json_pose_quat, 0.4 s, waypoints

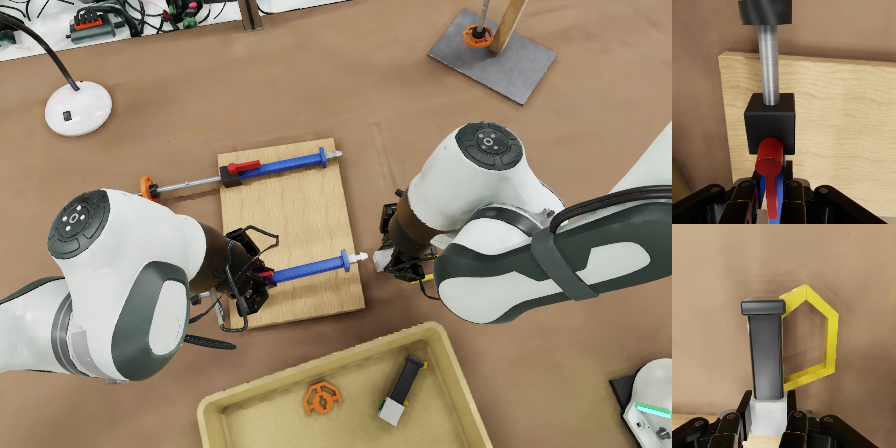R 345 -137 44, -1 20 -98, -100 -2 1, 31. L 346 73 91, 1 -34 -94, 100 1 0, 19. Camera 156 3 778, 35 -8 -93, -24 -97 0
{"right": {"position": [0.345, -0.137, 0.044], "rotation": [0.069, -0.709, 0.698, 0.076], "gripper": 0.031}, "left": {"position": [0.346, 0.073, 0.091], "rotation": [0.126, 0.694, 0.698, -0.122], "gripper": 0.019}}

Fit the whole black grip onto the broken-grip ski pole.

{"right": {"gripper": 0.000}, "left": {"position": [0.308, 0.067, 0.142], "rotation": [0.121, 0.708, 0.685, -0.123], "gripper": 0.000}}
